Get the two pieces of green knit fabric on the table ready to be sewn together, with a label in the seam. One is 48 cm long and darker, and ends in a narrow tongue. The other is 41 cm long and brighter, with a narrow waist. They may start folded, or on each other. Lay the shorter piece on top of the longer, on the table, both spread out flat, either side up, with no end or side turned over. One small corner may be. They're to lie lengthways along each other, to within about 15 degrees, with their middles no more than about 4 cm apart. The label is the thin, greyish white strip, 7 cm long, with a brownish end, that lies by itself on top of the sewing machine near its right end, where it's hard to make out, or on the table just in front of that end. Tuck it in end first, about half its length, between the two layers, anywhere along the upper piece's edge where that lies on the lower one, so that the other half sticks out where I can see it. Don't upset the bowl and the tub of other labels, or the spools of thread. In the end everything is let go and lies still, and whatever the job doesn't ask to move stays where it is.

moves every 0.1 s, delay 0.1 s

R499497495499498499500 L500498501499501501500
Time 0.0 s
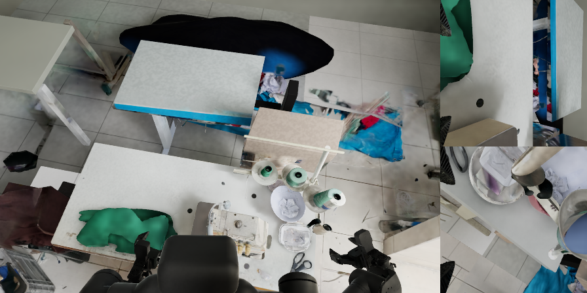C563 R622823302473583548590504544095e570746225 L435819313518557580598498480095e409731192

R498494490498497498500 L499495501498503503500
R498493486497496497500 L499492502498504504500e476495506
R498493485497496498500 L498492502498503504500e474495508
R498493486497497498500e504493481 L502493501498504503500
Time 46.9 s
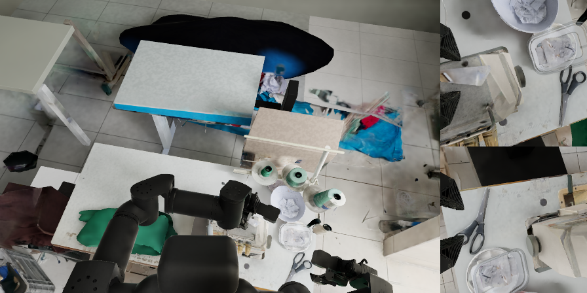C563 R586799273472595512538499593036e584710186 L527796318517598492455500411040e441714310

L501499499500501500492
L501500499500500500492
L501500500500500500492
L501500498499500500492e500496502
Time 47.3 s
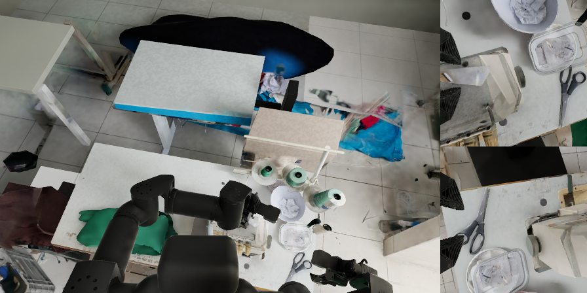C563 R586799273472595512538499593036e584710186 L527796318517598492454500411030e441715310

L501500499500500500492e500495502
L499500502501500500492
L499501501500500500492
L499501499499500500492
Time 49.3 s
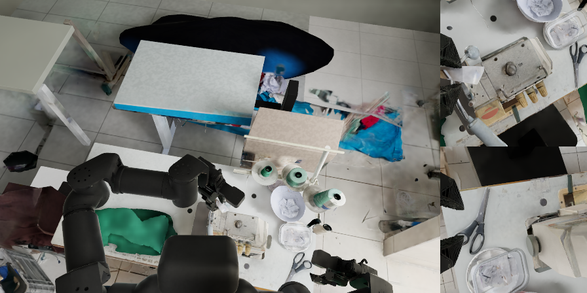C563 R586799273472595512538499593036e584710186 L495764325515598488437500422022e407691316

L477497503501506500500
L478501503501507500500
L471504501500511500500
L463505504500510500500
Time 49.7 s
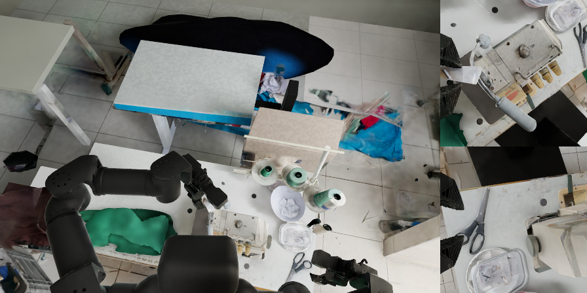C563 R586799273472595512538499593036e584710186 L481765326513598486426500433022e394689311

L478502502500506500500
L479507502500506500500
L474512503500510499500
L466516504499510500500
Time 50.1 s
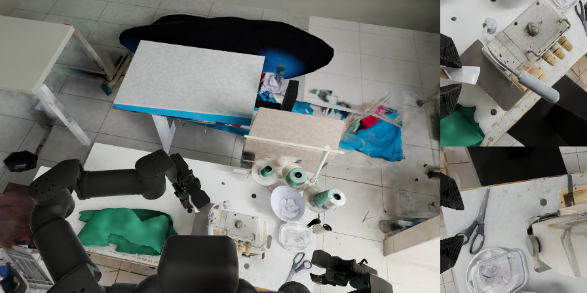C563 R586799273472595512538499593036e584710186 L470768327511598485417500444022e386689306

L480510502499505500500e487506490
L482512502500505500500e490508491
L480517502500510499500
L473522503499510499500
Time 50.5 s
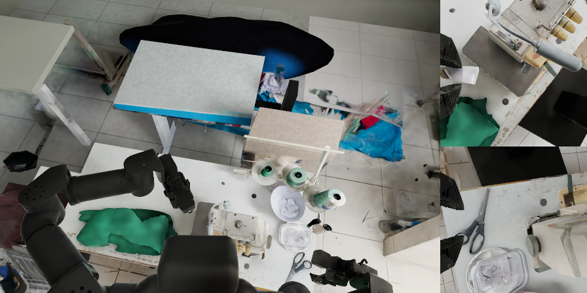C563 R586799273472595512538499593036e584710186 L462773327508598484412500453022e381690302

L482515502499506499500
L482516502499506500500
L479520503500509499500
L472524503499509500500
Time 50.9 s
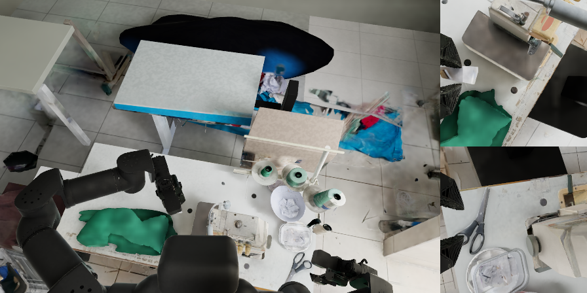C563 R586799273472595512538499593036e584710186 L453780328506598483406500465022e378692299

L482515501499506500500
L483515502499506499500
L479519503500510499500
L472524503499510500500
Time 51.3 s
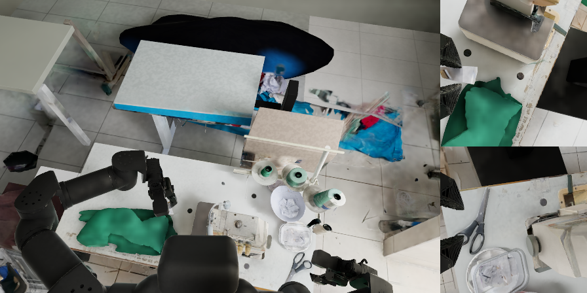C563 R586799273472595512538499593036e584710186 L444788329504598482402500478022e377693297

L484515501499506499500
L484515502499506499500e500508498
L479519502500510499500e502510499
L475523503499509499500
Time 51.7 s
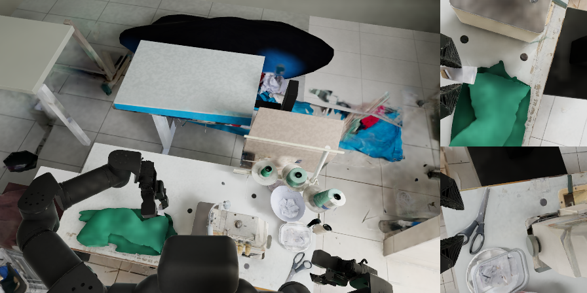C563 R586799273472595512538499593036e584710186 L432797330500598482400499493022e377696297

L486514502499506499500
L485514502500506499500
L481519502500510499500
L474522502499510500500
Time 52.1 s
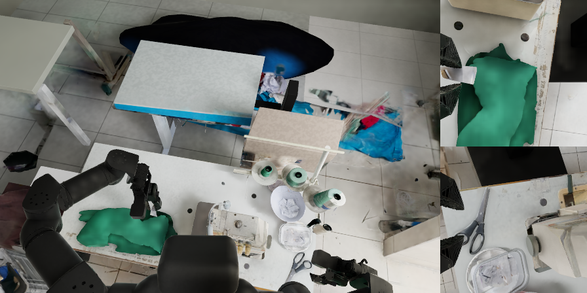C563 R586799273472595512538499593036e584710186 L423805331498598482400499507022e378698297

L486514501499506499500
L485514501499506499500
L481519502499510499500
L478521503499509499500
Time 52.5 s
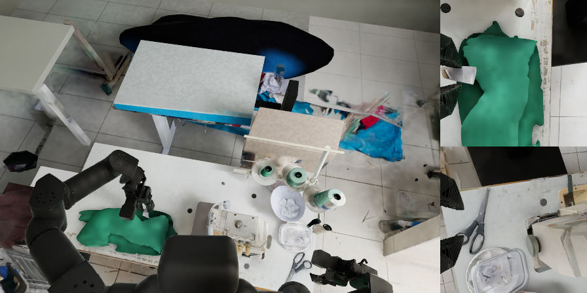C563 R586799273472595512538499593036e584710186 L414813332495598482402499520022e381700299

L487514502499506499500
L490510501499505499500
L491510502500506498500
L491510501500504499500
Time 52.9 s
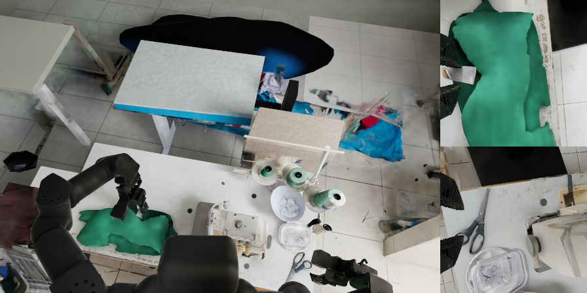C563 R586799273472595512538499593036e584710186 L407819333494598482405499530022e383702300

L493508499499503499500
L495507499499503499500
L496505499499502499500
L498504499499502499500
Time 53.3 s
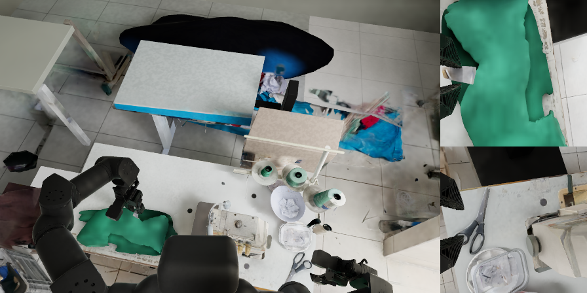C563 R586799273472595512538499593036e584710186 L403822333493598482406499534022e384703300

L498504499499502499500
L499504499499502499500
L498504499500502499500
L500502499
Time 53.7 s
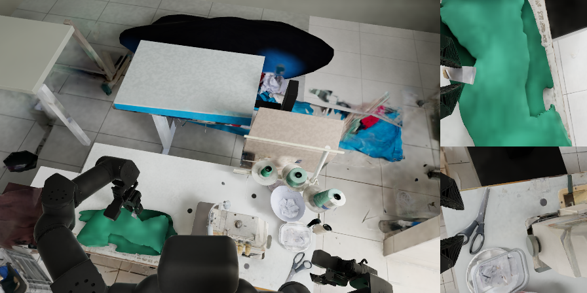C563 R586799273472595512538499593036e584710186 L401824334492598483407499538022e384703301

L502500498
L503500499
L503500499
L504499499
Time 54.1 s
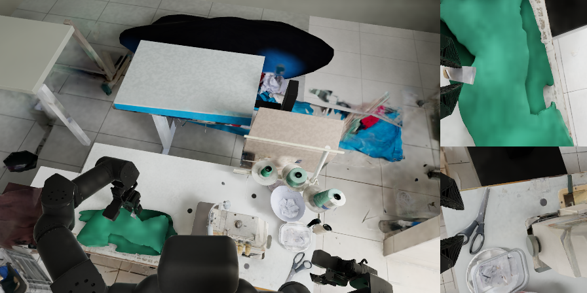C563 R586799273472595512538499593036e584710186 L400824334492598483408499538022e384703301

L504499499
L502499499
hold
hold
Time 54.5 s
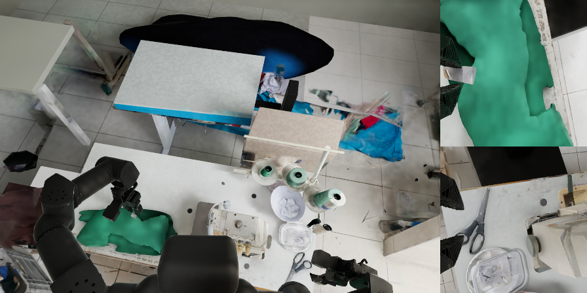C563 R586799273472595512538499593036e584710186 L401824333493598482407500538022e385704301

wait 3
L506514502
L511528502
L509525497
L505521499
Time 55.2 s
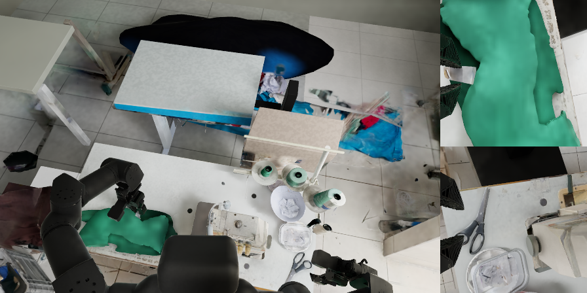C563 R586799273472595512538499593036e584710186 L405831334493598483407501538022e389707302

L505521504
L504516501
L501512503
L501511507
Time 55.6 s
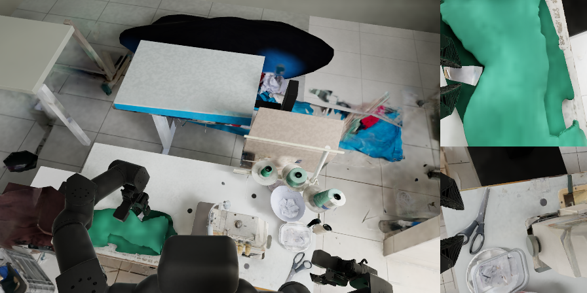C563 R586799273472595512538499593036e584710186 L407836336493598483407501538022e395711304

L503509505
L501508503
L499508503
L500508503
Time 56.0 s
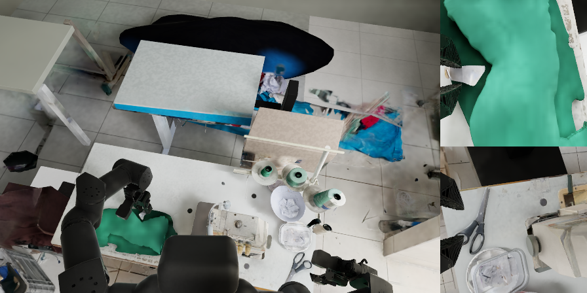C563 R586799273472595512538499593036e584710186 L408839339493598483407501538022e401713306

L500507503
L500507501
L499508499
L498507498
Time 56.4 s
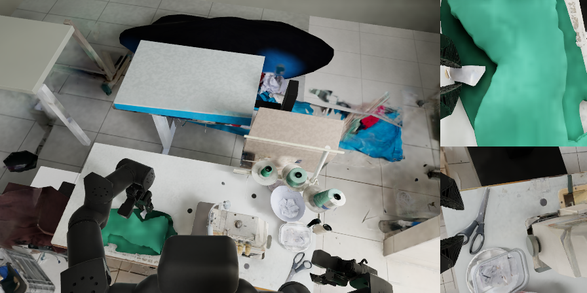C563 R586799273472595512538499593036e584710186 L408842340493598483407500538022e405715306

L498504498
L499502498
L499502498
L499501498
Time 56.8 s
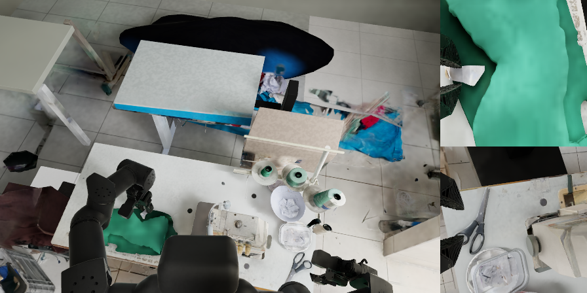C563 R586799273472595512538499593036e584710186 L408843340493598483407500538022e406716306

L499501499
hold
hold
hold
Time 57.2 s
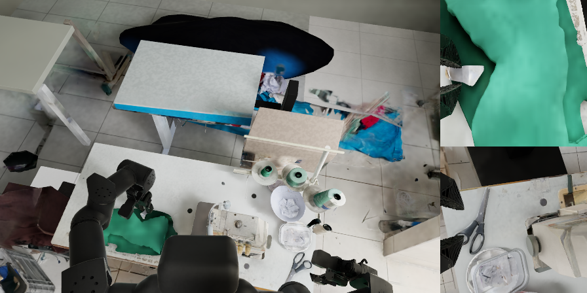C563 R586799273472595512538499593036e584710186 L408843340493598483407500538022e406716306

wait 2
L498489496
L497478492
L496474492
L498475492
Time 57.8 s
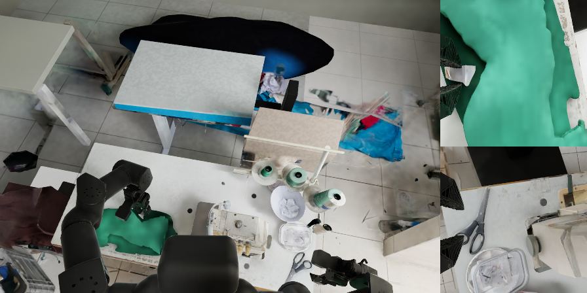C563 R586799273472595512538499593036e584710186 L406837336492598482407499538022e397712304

L497481488
L497486488
L500500495
L503510503
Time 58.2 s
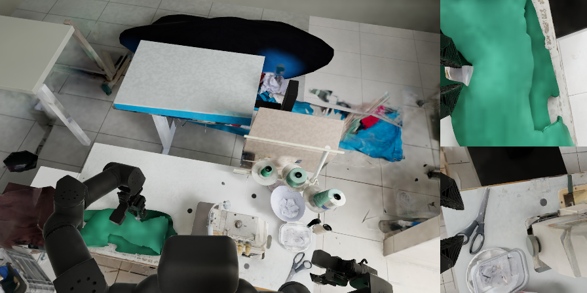C563 R586799273472595512538499593036e584710186 L404833331493598482407500538022e390709302

L505513507
L504512509
L505510512
L505508511
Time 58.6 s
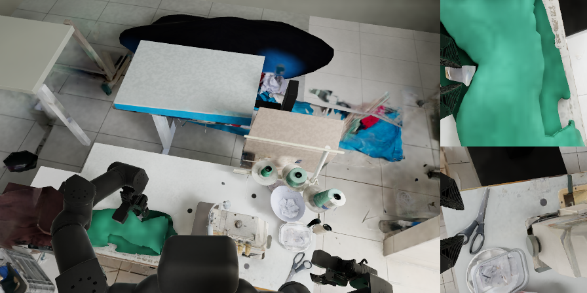C563 R586799273472595512538499593036e584710186 L406838335493598482407500538022e395711304

L503506508
L502505506
L502505506
L503505506
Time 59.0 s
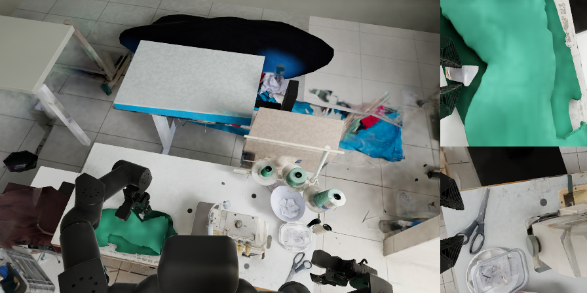C563 R586799273472595512538499593036e584710186 L407840337493598482407500538022e400713305

L502504506
L501505503
L501506502
L501505501
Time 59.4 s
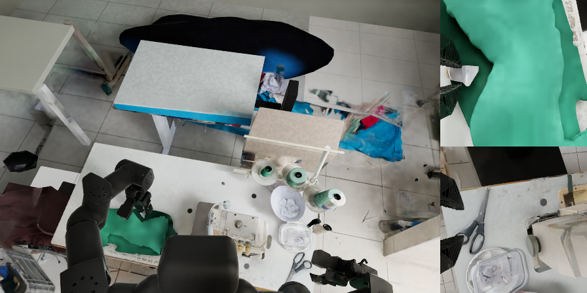C563 R586799273472595512538499593036e584710186 L408842339493598482407500538022e404715306

L500502501
hold
hold
hold
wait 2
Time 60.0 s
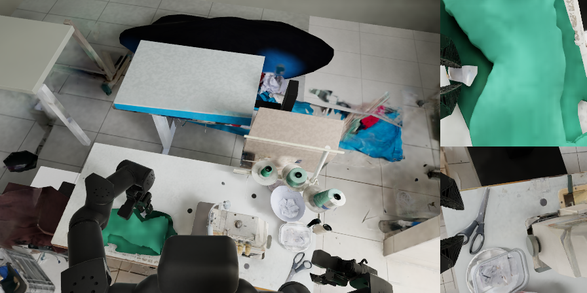C563 R586799273472595512538499593036e584710186 L408843339493598482407500538022e405716306

hold
hold
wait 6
L502478500
L504456500
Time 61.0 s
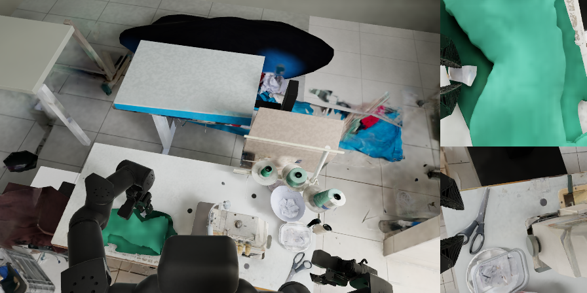C563 R586799273472595512538499593036e584710186 L407842338492598482407500538022e404715306

L512459505501495499500
L521474505501490498500
L525489500500486499500
L525496499500483500500
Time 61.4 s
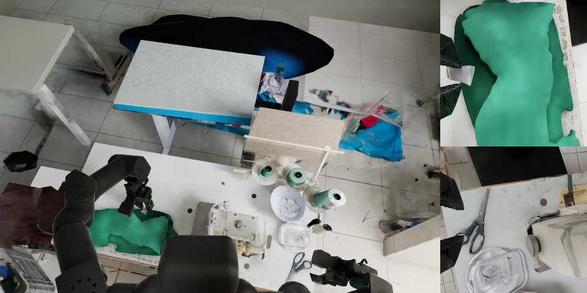C563 R586799273472595512538499593036e584710186 L413829339494598482404500528022e395709305

L526501497500482499500
L526502497500482499500
L526502496499482500500
L528502495499482499500
